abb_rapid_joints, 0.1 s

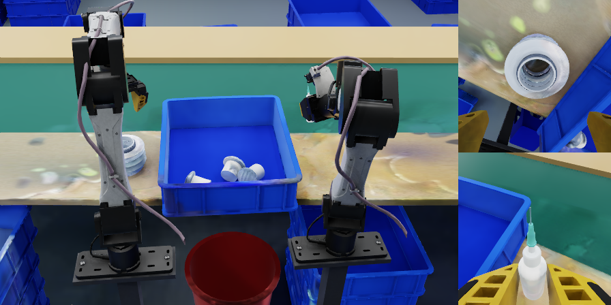R joints -13 75 36 5 -26 -19, 374 -240 154, 83 27 -49, 33 -94 4, 23. L joints 4 112 106 -85 0 -22, 366 255 169, -1 0 -100, 44 -90 -1, 89. Camera -766 83 857, 80 -8 -59, -9 -100 0
T_ROB_R: MoveAbsJ [-12.8,75.1,36.2,5.0,-25.8,-19.5], vmax, fine, tool0;
T_ROB_R: g_MoveTo 22.8;
T_ROB_L: MoveAbsJ [3.8,112.1,106.3,-84.9,0.1,-22.2], vmax, fine, tool0;
T_ROB_L: g_MoveTo 89.2;

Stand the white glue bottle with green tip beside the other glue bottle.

T_ROB_R: MoveAbsJ [-20.4,84.8,26.5,28.9,-37.5,-18.8], vmax, fine, tool0;
T_ROB_R: g_MoveTo 19.8;
T_ROB_L: g_MoveTo 89.9;
